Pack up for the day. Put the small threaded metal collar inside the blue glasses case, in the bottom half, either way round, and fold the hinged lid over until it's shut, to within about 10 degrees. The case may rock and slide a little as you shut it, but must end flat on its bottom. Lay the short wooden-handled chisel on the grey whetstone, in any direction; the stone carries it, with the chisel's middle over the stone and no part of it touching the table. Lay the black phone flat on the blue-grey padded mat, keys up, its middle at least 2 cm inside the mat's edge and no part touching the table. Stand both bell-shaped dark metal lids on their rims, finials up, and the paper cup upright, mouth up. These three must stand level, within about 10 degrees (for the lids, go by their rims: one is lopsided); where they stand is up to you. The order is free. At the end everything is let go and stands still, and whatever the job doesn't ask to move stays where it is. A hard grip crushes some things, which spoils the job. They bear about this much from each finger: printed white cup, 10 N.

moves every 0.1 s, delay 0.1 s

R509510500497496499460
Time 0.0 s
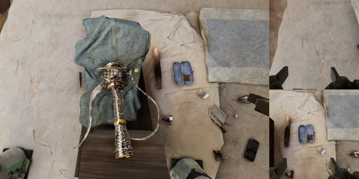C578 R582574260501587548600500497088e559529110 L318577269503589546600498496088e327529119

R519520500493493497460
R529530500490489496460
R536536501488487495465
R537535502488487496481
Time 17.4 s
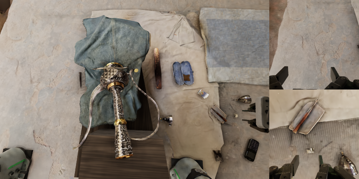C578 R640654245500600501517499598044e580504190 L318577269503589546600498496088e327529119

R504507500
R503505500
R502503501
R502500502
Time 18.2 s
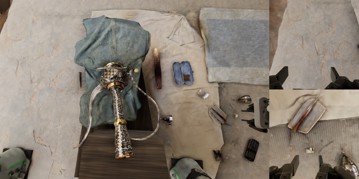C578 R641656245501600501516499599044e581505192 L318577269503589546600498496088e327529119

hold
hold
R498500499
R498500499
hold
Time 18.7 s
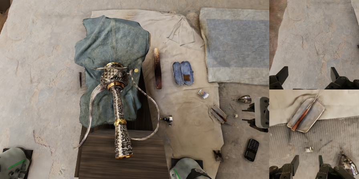C578 R641656245500600501516499599044e581505192 L318577269503589546600498496088e327529119

hold
hold
hold
R499509500500501500500
R499520499500503500500
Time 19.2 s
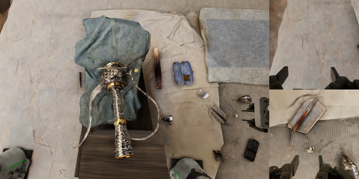C578 R641656245500600501517499599044e581505194 L318577269503589546600498496088e327529119

R499527499
R502532498
R504531498498500497500
R505527498498500497500
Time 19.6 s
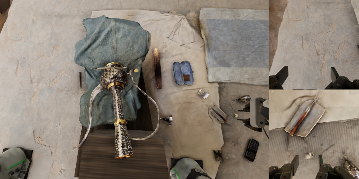C578 R639663245498600501519499598044e582507199 L318577269503589546600498496088e327529119

R506520500
R506514501
R506508501
R505504501
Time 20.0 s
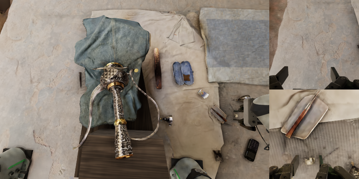C578 R639667245499600500519501598044e583510204 L318577269503589546600498496088e327529119

R505502501
R504502501
R504502501
R503502500
R503503500500500499470
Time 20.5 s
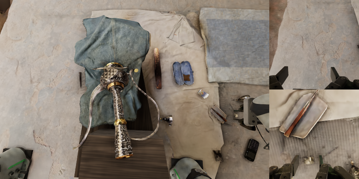C578 R640667245500600500519500598044e584510205 L318577269503589546600498496088e327529119

R502503499500500499470
R501502499500500500472
R500501499500500500489
R499498499500500500495
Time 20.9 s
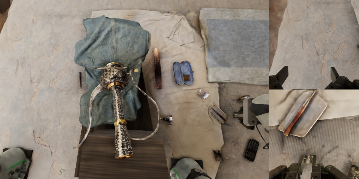C578 R640668245500600500519500598020e584510205 L318577269503589546600498496088e327529119

R499498499500500500495
R499498499500500500495
R499498499
R499498499
R499498499
R499498499
R499485499500500500480
R499472499
R491455508500499500490
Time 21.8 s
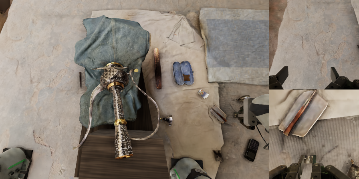C578 R642667245501600500518500598020e583509203 L318577269503589546600498496088e327529119

R478442518501499501490
R467445528502498502490
R461454532502497502490
R461465531502497502490
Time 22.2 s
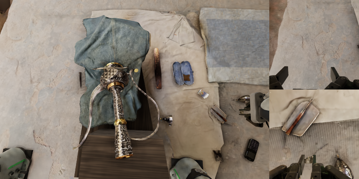C578 R636653252501600500515499599020e580505193 L318577269503589546600498496088e327529119

R470478521
R471482521499498501490
R471482523498497500490
R469479529498497500490
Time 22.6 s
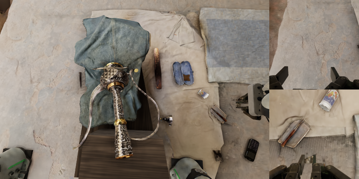C578 R627648260500600502512498599020e577503188 L318577269503589546600498496088e327529119

R475480526
R474480527499498500490
R474482528499497499490
R470482531499497499490
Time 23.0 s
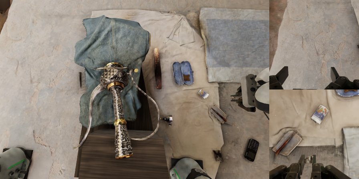C578 R620644269500600502509498600020e575503188 L318577269503589546600498496088e327529119

R474484525
R473488527498498500490
R473491528498497500490
R471494533498497500490
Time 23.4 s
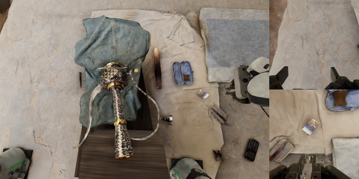C578 R611640277500600502504498600020e573503189 L318577269503589546600498496088e327529119

R475497529
R474504531498499500490
R472509534497499500490
R469512537497498500490
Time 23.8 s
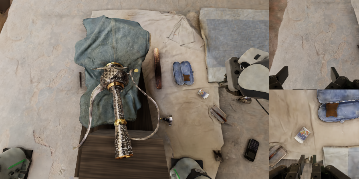C578 R602639286501600503499497600020e571504194 L318577269503589546600498496088e327529119

R474511533
R474514533497499501490
R474516534498499501490
R471518536498499501490
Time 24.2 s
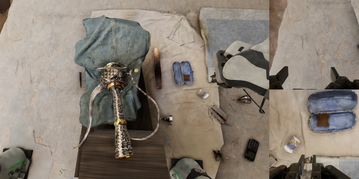C578 R596642294500600502497498600020e569506201 L318577269503589546600498496088e327529119

R475516531
R474518533498499500490
R474518533499499500490
R474517533499499500490
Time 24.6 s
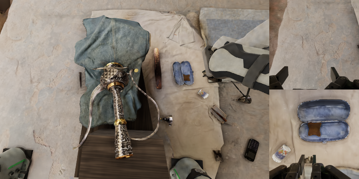C578 R588647302500600501493499600020e567510209 L318577269503589546600498496088e327529119

R476516531
R483513524
R486511521499501500490
R487509518
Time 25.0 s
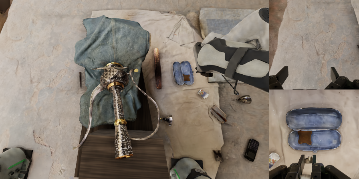C578 R583650308501600501491499600020e565513215 L318577269503589546600498496088e327529119

R487508517499501501490
R486507515
R487507513
R488507512499501501490
